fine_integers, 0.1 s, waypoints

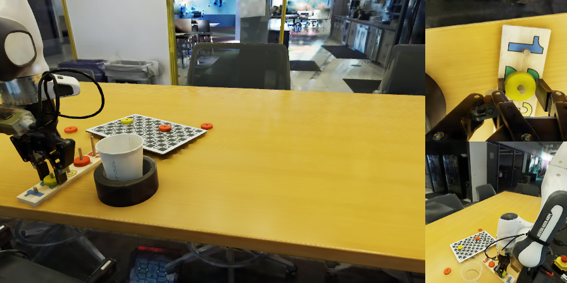R 334 140 24, 0 0 -100, -8 100 0, 37. Camera -8 -364 349, 83 34 -44, 38 -93 -1
33395,13990,2403,-1314,31386,41,3736

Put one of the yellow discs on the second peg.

33583,14141,2477,-1142,31452,42,13
